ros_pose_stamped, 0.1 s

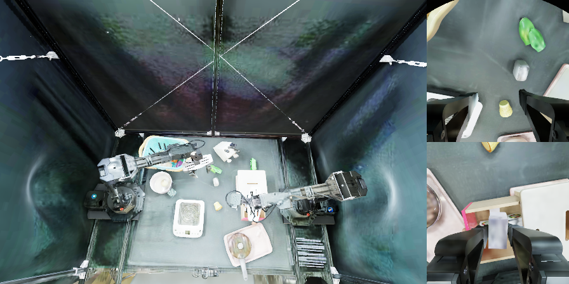R -27 -181 152, 8 12 -99, 99 -14 7, 21. L 128 55 145, -16 -18 -97, 33 -94 12, 53. Camera -208 12 1220, 44 -1 -90, 2 -100 2
right_pose: {position: {x: -0.0275, y: -0.1811, z: 0.1522}, orientation: {x: -0.752, y: -0.656, z: -0.069, w: 0.016}}
right_gripper: {position: 0.0209}
left_pose: {position: {x: 0.1284, y: 0.0545, z: 0.1449}, orientation: {x: 0.980, y: 0.160, z: -0.092, w: 0.076}}
left_gripper: {position: 0.0530}

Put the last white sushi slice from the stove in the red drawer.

right_pose: {position: {x: -0.0266, y: -0.2365, z: 0.1160}, orientation: {x: -0.702, y: -0.709, z: -0.059, w: 0.011}}
right_gripper: {position: 0.0000}
left_pose: {position: {x: 0.0609, y: 0.0068, z: 0.1223}, orientation: {x: 0.962, y: 0.223, z: -0.142, w: 0.064}}
left_gripper: {position: 0.0521}
